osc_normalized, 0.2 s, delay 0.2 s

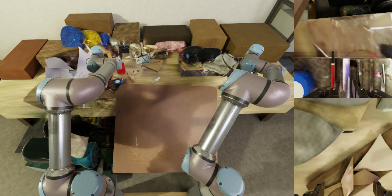R 741 -660 77, 10 0 -99, -1 -100 -1, 88. L 784 383 47, 0 0 -100, 10 100 0, 24. Camera -108 36 922, 63 1 -78, -1 -100 -2

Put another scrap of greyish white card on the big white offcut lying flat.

[0.000, 0.000, 0.000, 0.000, 0.000, 0.000, -1.00, -0.002, -0.001, 0.067, 0.001, 0.006, 0.000, -0.47]
